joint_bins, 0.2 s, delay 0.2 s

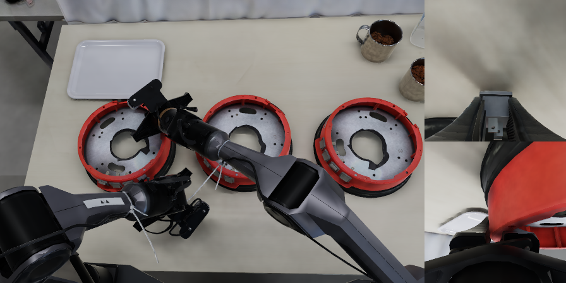R joints 54 147 -121 -20 25 26, 402 223 60, 50 48 -72, -69 73 0, 11. L joints -49 97 -35 28 41 55, 188 182 34, 18 25 -95, -80 60 1, 19. Camera 0 1 853, 38 8 -92, 6 -100 -7

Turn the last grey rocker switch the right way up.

128 128 128 128 128 128 0 127 124 132 132 120 152 33
